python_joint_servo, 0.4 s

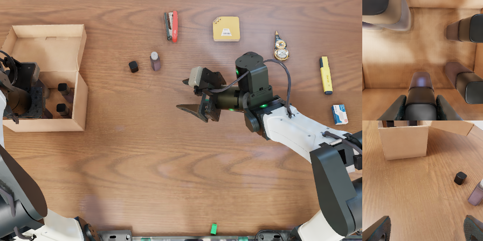R joints 23 103 50 17 -48 -30, 349 23 132, 23 90 -38, 97 -23 5, 63. L joints 24 101 74 -52 8 24, 330 392 102, 23 -3 -97, 2 -100 3, 26. Camera 22 30 886, 33 0 -95, 0 -100 0
right.servo_j([0.396, 1.790, 0.879, 0.298, -0.843, -0.531])
right.gripper.move(0.063)
left.servo_j([0.424, 1.762, 1.288, -0.910, 0.134, 0.424])
left.gripper.move(0.026)

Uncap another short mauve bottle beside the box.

right.gripper.move(0.064)
left.servo_j([0.417, 1.764, 1.676, -1.243, 0.159, 0.486])
left.gripper.move(0.000)
